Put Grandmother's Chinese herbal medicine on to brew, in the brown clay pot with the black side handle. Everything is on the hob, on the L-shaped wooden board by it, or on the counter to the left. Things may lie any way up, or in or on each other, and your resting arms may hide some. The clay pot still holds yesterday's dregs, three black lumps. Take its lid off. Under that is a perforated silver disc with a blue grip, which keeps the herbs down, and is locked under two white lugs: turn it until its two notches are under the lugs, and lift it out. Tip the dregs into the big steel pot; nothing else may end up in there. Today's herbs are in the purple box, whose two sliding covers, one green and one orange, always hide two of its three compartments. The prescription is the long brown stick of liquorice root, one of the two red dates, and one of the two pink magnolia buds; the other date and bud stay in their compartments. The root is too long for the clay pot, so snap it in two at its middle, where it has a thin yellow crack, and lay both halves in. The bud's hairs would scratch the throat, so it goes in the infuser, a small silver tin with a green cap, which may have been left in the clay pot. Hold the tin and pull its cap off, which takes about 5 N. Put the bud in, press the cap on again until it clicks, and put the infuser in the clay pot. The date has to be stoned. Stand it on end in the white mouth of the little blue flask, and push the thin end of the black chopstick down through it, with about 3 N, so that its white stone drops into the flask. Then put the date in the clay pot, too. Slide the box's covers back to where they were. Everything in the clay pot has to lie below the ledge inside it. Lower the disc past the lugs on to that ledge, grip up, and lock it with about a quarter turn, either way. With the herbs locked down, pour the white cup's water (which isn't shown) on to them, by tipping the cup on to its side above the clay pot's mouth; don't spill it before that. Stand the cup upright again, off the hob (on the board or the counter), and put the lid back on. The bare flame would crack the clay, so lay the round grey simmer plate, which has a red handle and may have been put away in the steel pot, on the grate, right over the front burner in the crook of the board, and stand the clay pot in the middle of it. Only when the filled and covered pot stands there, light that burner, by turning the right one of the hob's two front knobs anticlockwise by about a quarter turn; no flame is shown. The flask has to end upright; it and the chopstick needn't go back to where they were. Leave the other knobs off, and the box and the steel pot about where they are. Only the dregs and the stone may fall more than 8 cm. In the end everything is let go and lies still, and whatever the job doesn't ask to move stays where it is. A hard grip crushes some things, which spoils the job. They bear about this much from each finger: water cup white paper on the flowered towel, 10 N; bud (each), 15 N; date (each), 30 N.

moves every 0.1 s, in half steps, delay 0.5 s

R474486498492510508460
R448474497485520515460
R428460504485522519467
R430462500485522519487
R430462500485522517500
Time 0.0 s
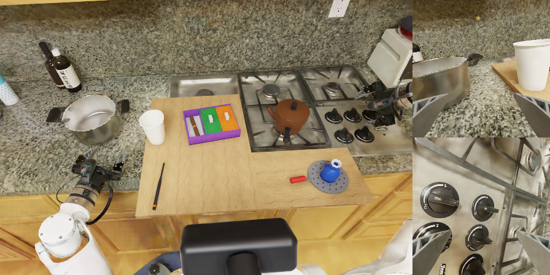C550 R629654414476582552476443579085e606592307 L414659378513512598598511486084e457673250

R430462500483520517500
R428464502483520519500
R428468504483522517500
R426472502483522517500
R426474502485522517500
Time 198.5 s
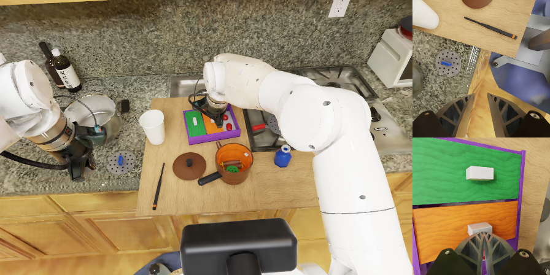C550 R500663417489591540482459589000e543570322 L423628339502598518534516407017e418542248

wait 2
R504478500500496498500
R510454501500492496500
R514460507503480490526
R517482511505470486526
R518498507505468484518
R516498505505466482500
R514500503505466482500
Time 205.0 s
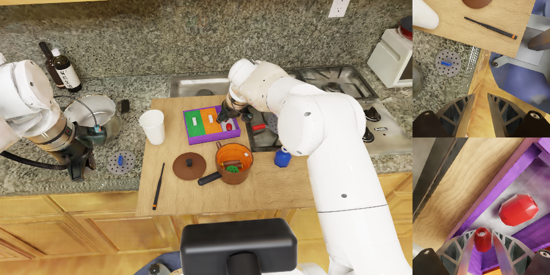C550 R511671425484591539432518429023e543576325 L423628339502598518534516407017e418542248

hold
hold
hold
hold
hold
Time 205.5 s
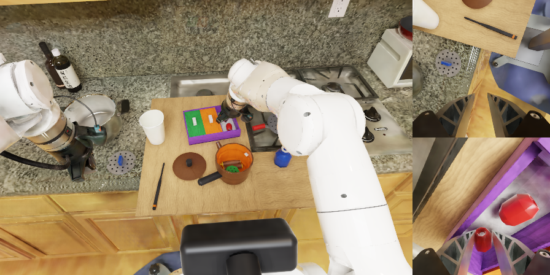C550 R510671425484591539432518429023e543575325 L423628339502598518534516407017e418542248

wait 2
R500470498
R500436498
R504422500500508504490
R510434499500514508490
R515458489495524514490
R523472483493532518490
R525478481493532520490
R527480482491534517490
R527480482491534517490
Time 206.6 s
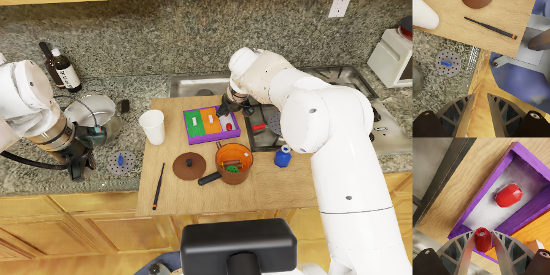C550 R511661424484592537429516431023e544570323 L423628339502598518534516407017e418542248

R523480481491532517490
R525480479491534517490
R525480481491534517490
R527482480489534517490
R527482482489534517490
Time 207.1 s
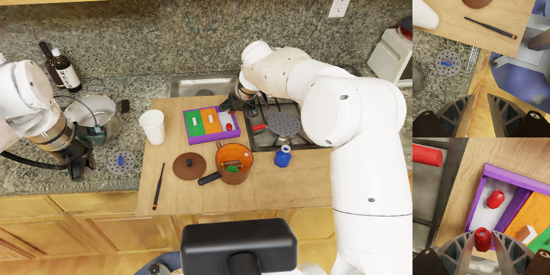C550 R516656418480592534410497456023e551563319 L423628339502598518534516407017e418542248

R525482481489534517490
R527482482489532515490
R527482482487532515490
R525482481487532517490
R523482481485532517490
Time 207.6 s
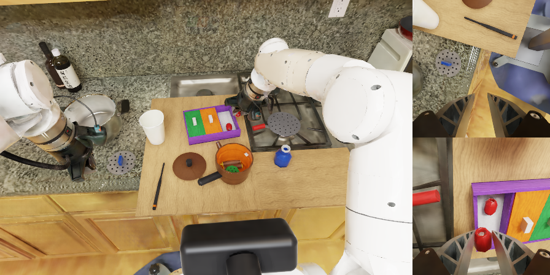C550 R521654412476592531403481483023e556558316 L423628339502598518534516407017e418542248

R525482481485532517490
R523482483485532517490e537494488
R525484481485532517490e543496489
R523484481485530519490
R525484481485530519490
